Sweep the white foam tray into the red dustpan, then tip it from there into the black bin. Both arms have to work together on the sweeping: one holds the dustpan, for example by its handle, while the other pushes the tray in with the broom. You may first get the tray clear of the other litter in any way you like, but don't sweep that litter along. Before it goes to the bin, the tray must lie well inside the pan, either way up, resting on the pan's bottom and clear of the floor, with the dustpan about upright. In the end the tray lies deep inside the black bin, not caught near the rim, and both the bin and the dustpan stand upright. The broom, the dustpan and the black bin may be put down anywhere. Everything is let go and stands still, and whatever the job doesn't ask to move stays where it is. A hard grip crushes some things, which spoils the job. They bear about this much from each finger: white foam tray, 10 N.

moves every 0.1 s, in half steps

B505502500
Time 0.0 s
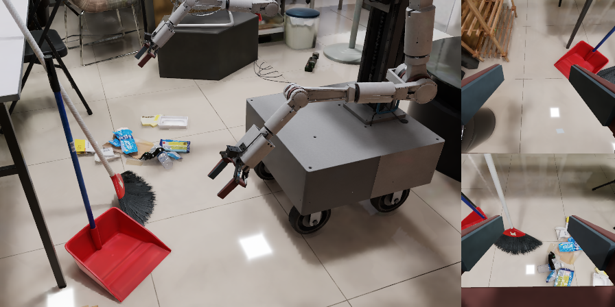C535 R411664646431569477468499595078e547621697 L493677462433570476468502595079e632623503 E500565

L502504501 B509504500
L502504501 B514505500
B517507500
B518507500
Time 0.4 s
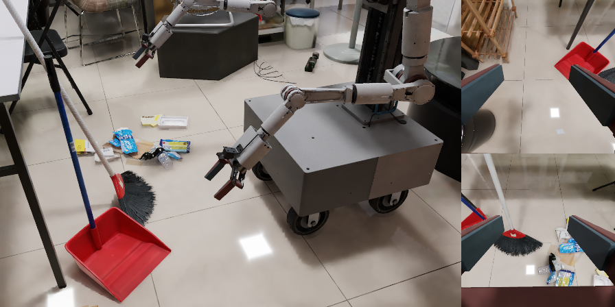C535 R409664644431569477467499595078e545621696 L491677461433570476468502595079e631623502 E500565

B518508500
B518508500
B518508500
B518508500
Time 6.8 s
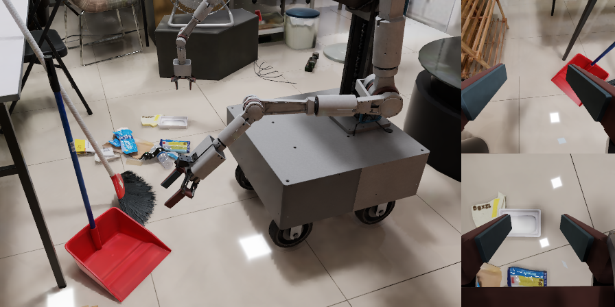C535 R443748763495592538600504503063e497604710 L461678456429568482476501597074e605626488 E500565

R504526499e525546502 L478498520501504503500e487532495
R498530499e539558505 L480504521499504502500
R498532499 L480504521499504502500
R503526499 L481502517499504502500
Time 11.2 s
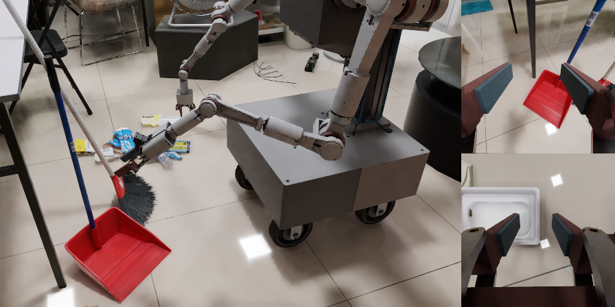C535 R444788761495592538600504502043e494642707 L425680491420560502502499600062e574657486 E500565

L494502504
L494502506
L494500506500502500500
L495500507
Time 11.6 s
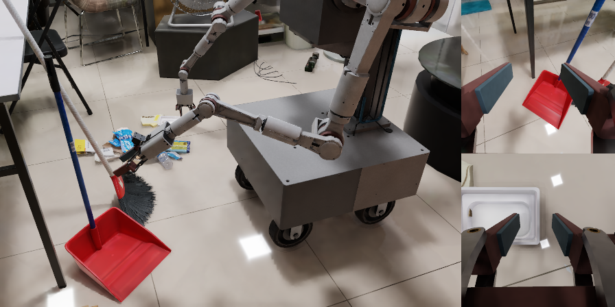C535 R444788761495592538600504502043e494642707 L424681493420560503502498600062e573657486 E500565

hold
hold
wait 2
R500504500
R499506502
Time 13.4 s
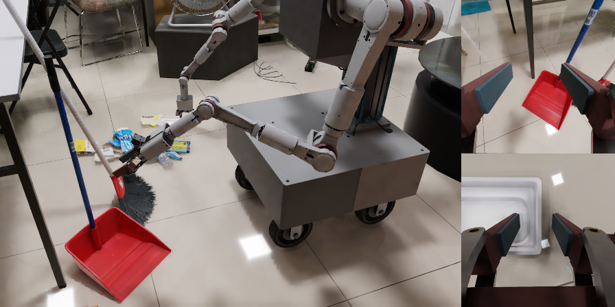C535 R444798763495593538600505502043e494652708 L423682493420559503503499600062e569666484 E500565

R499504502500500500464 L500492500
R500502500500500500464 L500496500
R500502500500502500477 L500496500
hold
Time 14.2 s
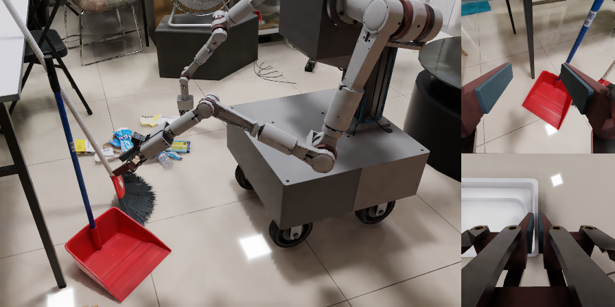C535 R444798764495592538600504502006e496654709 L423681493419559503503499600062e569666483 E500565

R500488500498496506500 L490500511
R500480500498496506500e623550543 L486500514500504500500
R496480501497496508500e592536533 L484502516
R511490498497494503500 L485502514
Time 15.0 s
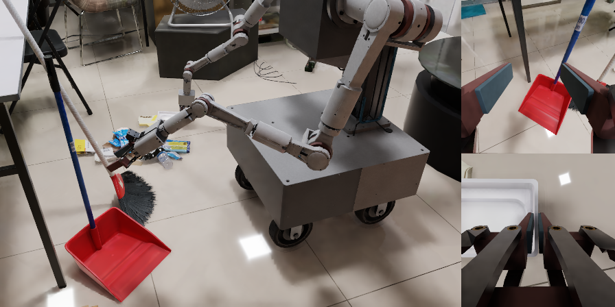C535 R443791764488593536599510508006e519660717 L418681498419558506507499600062e565664484 E500565

R501496490497494501500 L491502507500502500500
R501496490 L490502509
R502496488497496501500 L491502507499502502500
R502496488 L494502506
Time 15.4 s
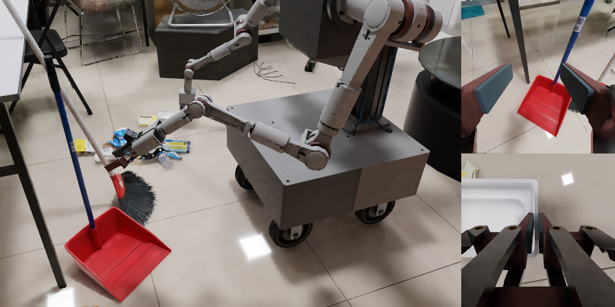C535 R443788764486592535599512510006e523660719 L416681500419558507508499600062e564664483 E500565

R502500488497496501500 L494502504
R500500487 L494500506500502500500
R505500487497498501500 L494500506
R500498487 L494500506
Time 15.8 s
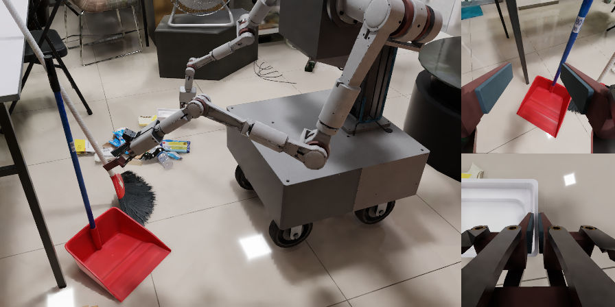C535 R443787765484592535598513512006e526660721 L415681501419558508509499600062e563663483 E500565

R503500486496496501500 L494502506
R503504486 L497502503500502500500e498498489
R505504487 L497502503e499498485
R501500485498496499500 L494502504
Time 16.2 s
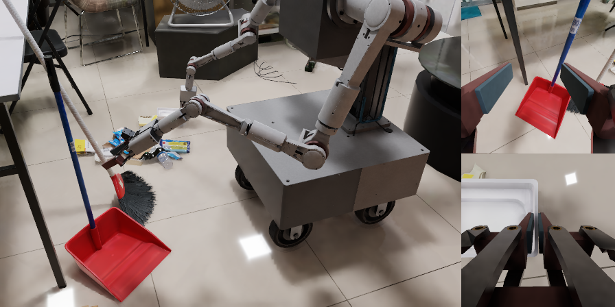C535 R443786765483592534598514513006e527660722 L414681502419558509510499600062e562663482 E500565

R501500485 L494502506499502502500
R503500486 L496500505
R503500486496496501500 L496502505
R503504486 L497502503
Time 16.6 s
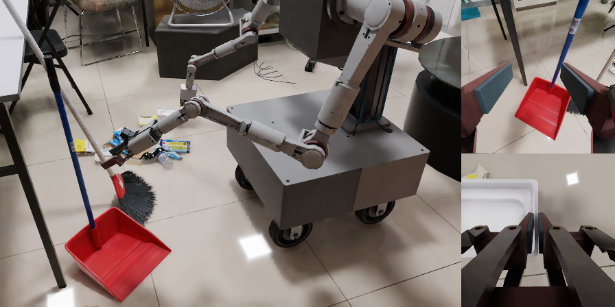C535 R443784765482593533598514515006e529660723 L413682503418557509510499599062e562662482 E500565

R505508487
R502508484
R502508484
R501506490
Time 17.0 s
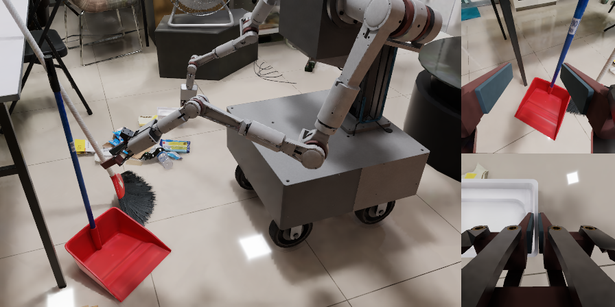C535 R443784764482593533598514515006e530660723 L413682503418557509510499599062e561662482 E500565

R502504494
R501502496
hold
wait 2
R496498494500498500500e501502498
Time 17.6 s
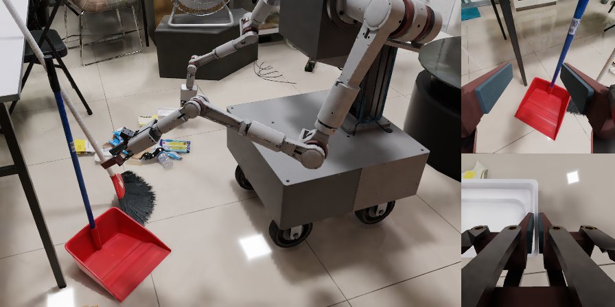C535 R443784763481593532598514515006e530660723 L413682503418557509510499599062e561662482 E500565

R487488476502492501500e507504498
R476474453503484499500e513504498
R468462429501474498500e518506498
R468452410501468498500e526506499
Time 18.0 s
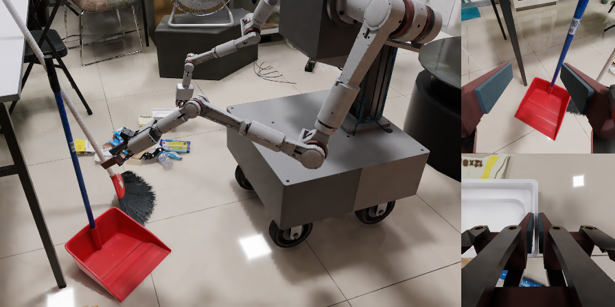C535 R438778754478593531595514527006e532661723 L413682503418557509510499599062e561662482 E500565

R474444393503466499500e530506500
R481436381502464501500e534506499
R491428370502460501500e537506498
R501424367504460501500e535506497
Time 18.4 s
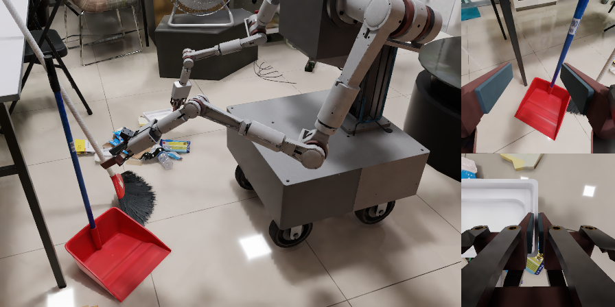C535 R434762725470592525582512556006e540662723 L413682503418557509510499599062e561662482 E500565

R512424371504464501500e530504498
R524428379503466499500e530504498
R527432393502470501500e529504497
R526444414501476503500e526502499
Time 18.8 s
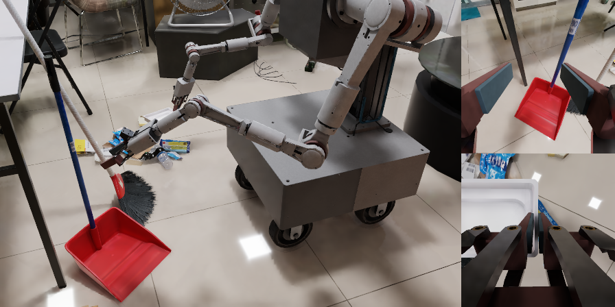C535 R438749703466592520568510572006e545662722 L413682503418557509510499599062e561662482 E500565

R525458437502482501500e519502500
R517476464500490500500e511500500
R505492487e506500500
hold
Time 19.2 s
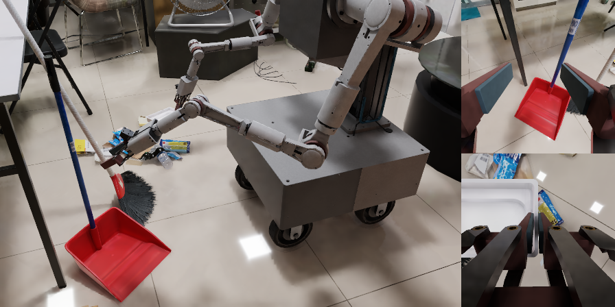C535 R442743694464592517561510579006e548663722 L413682503418557509510499599062e561662482 E500565

hold
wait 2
R501512485500496500500e498504493
R497544448498486495500e488516473
R496580399497474490500e475530445
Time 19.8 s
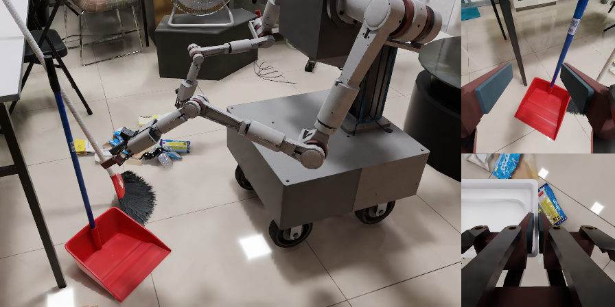C535 R443750687465593514555508583006e546665717 L413682503418557509510499599062e561662482 E500565

R494604347494462492500e463538419
R499616309494450492500e455538399
R503616281497442490500e442536382
R503600263499436496500e433526372
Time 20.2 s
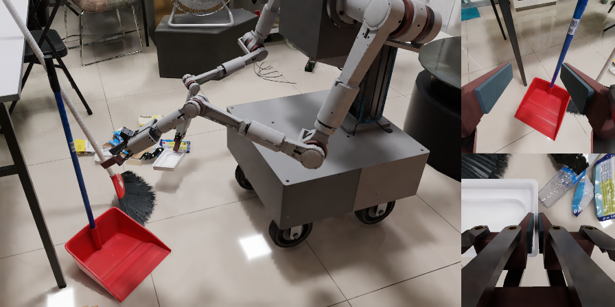C535 R443774645469595498519508598006e536672696 L413682504418557509511499599062e561662482 E500565

R506584265501432503500e436514374
R503562281504432506500e436504376
R507542312507438509500e442496386
R501524346507448511500e453490405
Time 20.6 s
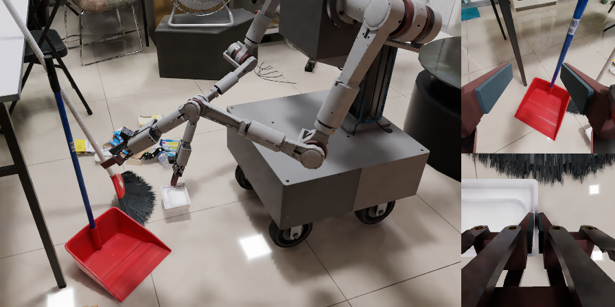C535 R443786602468594486470504595006e524673672 L413682504418557509511499599062e561662482 E500565

R498512391507460509500e466488429
R497504437504476506500e479492457
R498502476501492503500e493498485
hold
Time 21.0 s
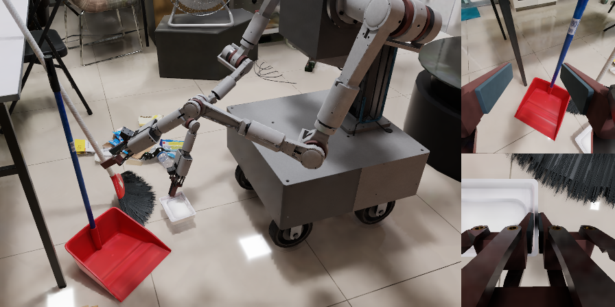C535 R443787590467593483455500589006e520671663 L413682504418557509511499599062e561662482 E500565

hold
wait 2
R500512500 L490502509500502500500
R500524500 L483502517499504502500
R501522503 L481502519499504502500
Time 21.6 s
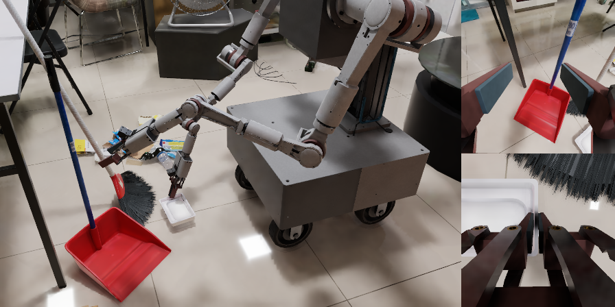C535 R443790590466593484456500590006e519671662 L410682505418556510512499599062e560661483 E500565

R500516500 L480504521500504500500
R500518500 L480502521499504502500
R501516498 L481500519501504503500
R501516498 L481502519501504503500e482488490
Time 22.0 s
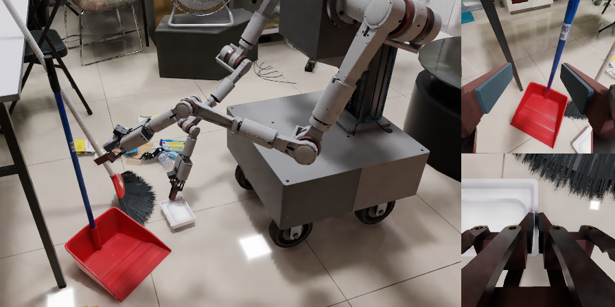C535 R443794590466593484456500590006e518670659 L406682510418555513515499599062e556659484 E500565

R500514500 L484502516e484488486
R502510501 L484502516498504499500
R500508500 L481502519499506502500
R500510500 L481500519
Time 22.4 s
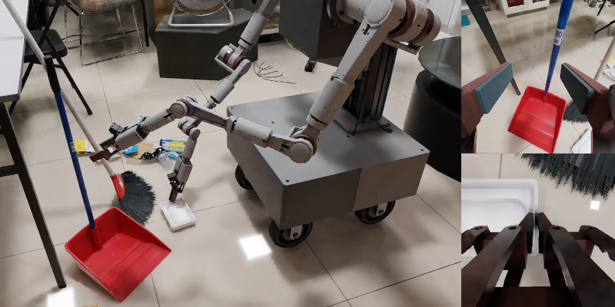C535 R443796591466593484456500590006e517670657 L402682514417554516518499598062e553657482 E500565

R501510498 L481504519500504500500
R501508498 L480502521
R500506500 L484500516499504502500
R500506500 L486502516
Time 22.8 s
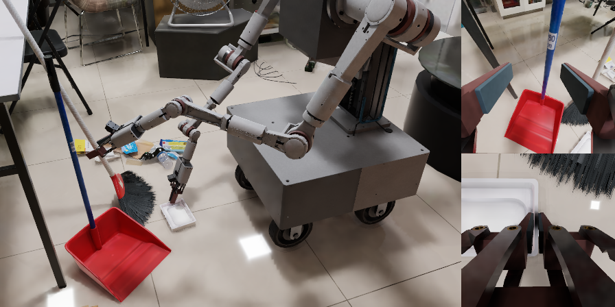C535 R443798590466593484456500590006e516669656 L398683518418554518521499598062e549655483 E500565

R500506500 L485504514499502502500
R500504500 L487502512e486488486
R500502500500500500525 L496500505e491490482
R500502500500500500525
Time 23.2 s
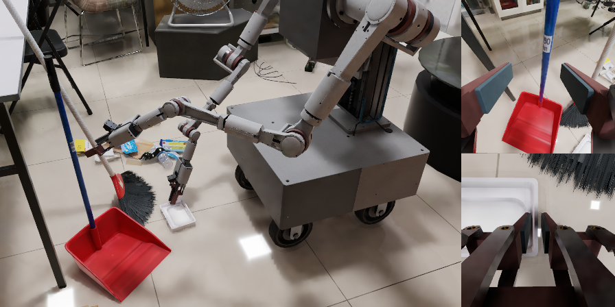C535 R442798590466593484456500590014e516669655 L396683520417553519522499598062e547653482 E500565

R501500498500500500516
hold
hold
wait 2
R500494500498498499509 L494502506500502500500
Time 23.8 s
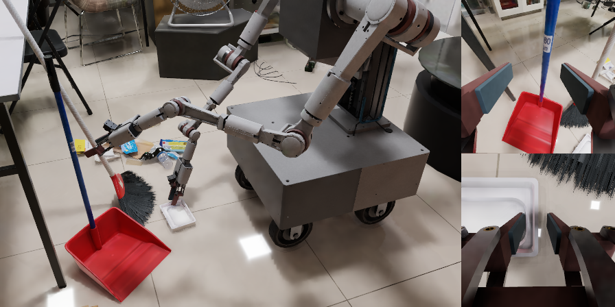C535 R442798590466593483456500590030e516669655 L396683520417553519522499598062e547653482 E500565

R500490500496498499509 L488502511
R499490502496498499506 L488502511500502500500
R499490502496498499516 L490500511499504502500
R499488502498498499516 L490500509
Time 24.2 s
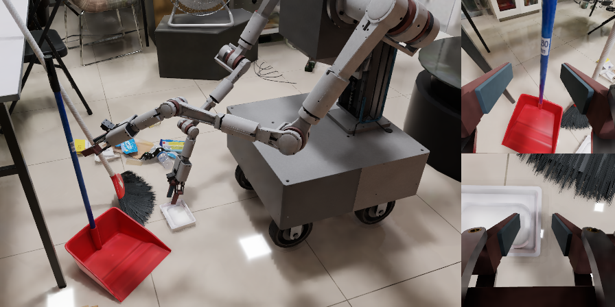C535 R442795589467592480453503588047e517670659 L394683522417553520524500597062e545651483 E500565

R499490502498498499510 L491502507
R500492500 L493500508
R500492500 L494500506502502501500e490490486
R500492500498498499500 L494500506e490488481
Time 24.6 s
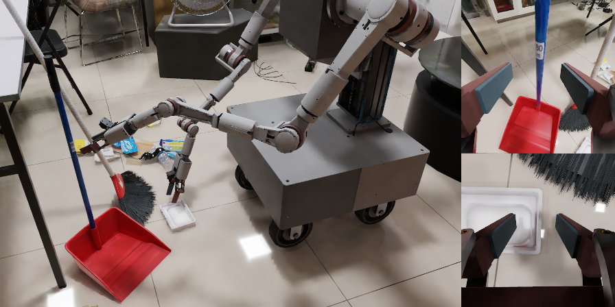C535 R442793589468592478452504588052e518670661 L392683524417552522525500597062e543650482 E500565

R500494500 L494502504
R499494502 L494502506
R500494500498498499500 L494502504500502500500
R500494500498498499508 L495500507
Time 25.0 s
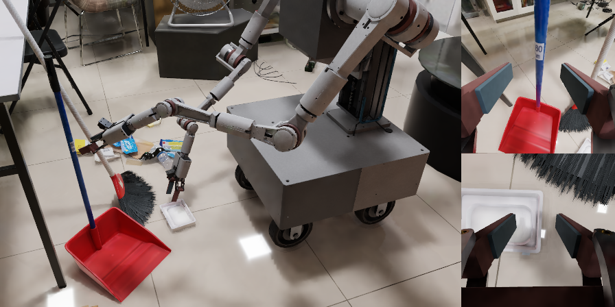C535 R442791589469592477451506587054e518671663 L391683525418552522526499597062e542648482 E500565

R499494502498500499508 L494500504
R499492502498500499505 L494502504
R499492502 L494500506499502502500e491490490
R498494499 L494500506e492490487
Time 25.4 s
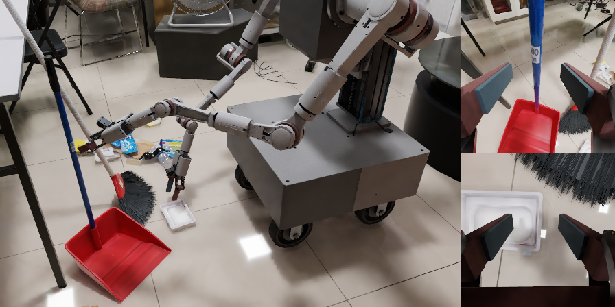C535 R442789589469592476451507587059e518671665 L390683527417551523527500596062e541647482 E500565

R500494500500498500500 L494502506
R500496500 L497502503
hold
hold
